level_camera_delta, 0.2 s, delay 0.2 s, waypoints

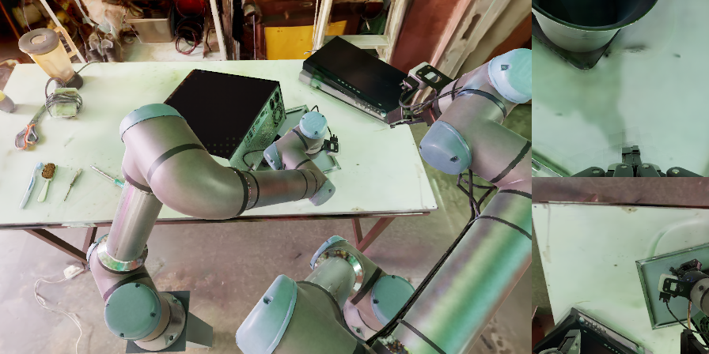R 349 583 492, -5 88 46, -100 -2 -6, 87. L 163 967 630, 9 97 23, 55 -24 80, 2. Camera 995, 1 86 50, 100 -1 0

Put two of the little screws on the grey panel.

L505504511498496498498
